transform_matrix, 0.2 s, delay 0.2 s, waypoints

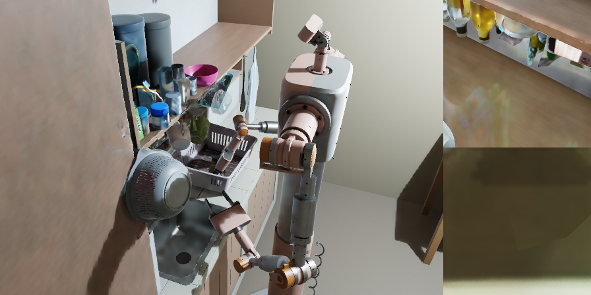R 446 -136 249, 45 5 -89, 14 -99 1, 78. L 320 166 364, 78 -52 36, 57 82 -4, 78. Camera -158 1287 1452, 31 -77 -56, -93 -37 0
right matrix: 0.884 0.137 0.448 0.446 0.126 -0.991 0.055 -0.136 0.451 0.008 -0.893 0.249; gripper: 0.078
left matrix: 0.279 0.566 0.776 0.320 -0.238 0.823 -0.515 0.166 -0.930 -0.041 0.365 0.364; gripper: 0.078

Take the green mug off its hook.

right matrix: 0.888 0.134 0.440 0.443 0.124 -0.991 0.052 -0.136 0.443 0.008 -0.896 0.256
left matrix: 0.267 0.568 0.779 0.320 -0.236 0.822 -0.518 0.165 -0.934 -0.046 0.353 0.364
